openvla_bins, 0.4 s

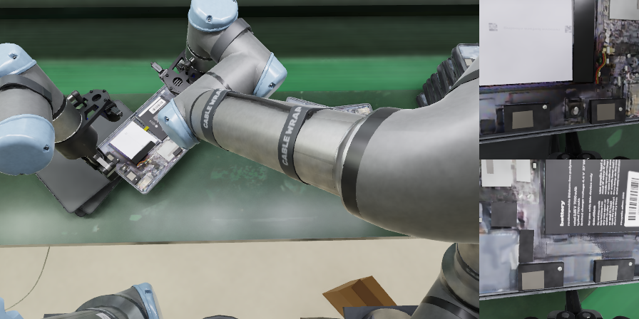R -105 -163 820, -21 25 95, -76 -65 0, 0. L -280 33 728, 19 55 81, 77 43 -47, 0. Camera 747, 1 -41 -91

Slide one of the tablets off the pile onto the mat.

131 121 131 129 121 112 0 147 130 127 129 121 112 1
